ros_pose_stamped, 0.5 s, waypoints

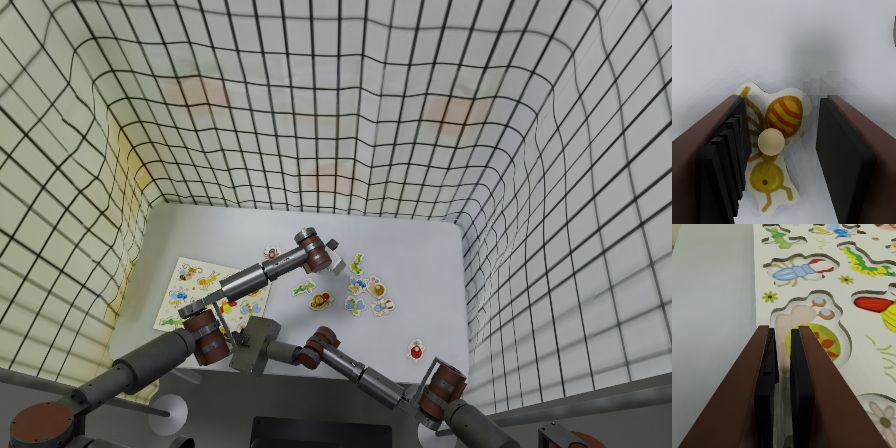R 312 267 30, 23 83 -50, 96 -27 -1, 6. L 569 10 26, 19 -17 -97, -62 -78 2, 29. Camera 49 -38 1311, 45 2 -89, 6 -100 1
right_pose: {position: {x: 0.3125, y: 0.2672, z: 0.0295}, orientation: {x: -0.691, y: -0.524, z: -0.395, w: 0.304}}
right_gripper: {position: 0.0059}
left_pose: {position: {x: 0.5694, y: 0.0104, z: 0.0258}, orientation: {x: 0.937, y: -0.325, z: 0.117, w: 0.049}}
left_gripper: {position: 0.0290}

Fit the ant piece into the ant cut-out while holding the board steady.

right_pose: {position: {x: 0.3125, y: 0.2674, z: 0.0295}, orientation: {x: -0.691, y: -0.523, z: -0.395, w: 0.304}}
right_gripper: {position: 0.0038}
left_pose: {position: {x: 0.5697, y: 0.0134, z: 0.0203}, orientation: {x: 0.938, y: -0.322, z: 0.117, w: 0.043}}
left_gripper: {position: 0.0285}
